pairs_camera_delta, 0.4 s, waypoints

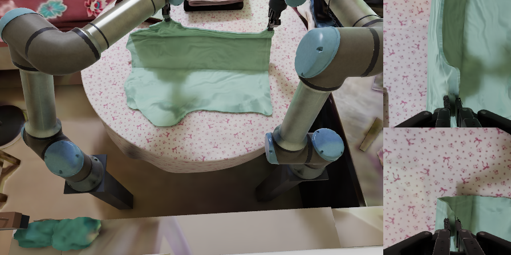R 349 -444 1201, 1 45 89, 4 89 -45, 9. L -102 -461 1140, 2 43 90, 4 90 -43, 9. Camera 1122, -1 -41 -91

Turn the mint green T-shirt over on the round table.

R: position x=+23 y=-3 z=+31 rotation rx=+0.6 ry=+0.2 rz=-0.1 grip=-9 | L: position x=+24 y=+7 z=+24 rotation rx=+0.9 ry=-0.6 rz=+0.8 grip=-9
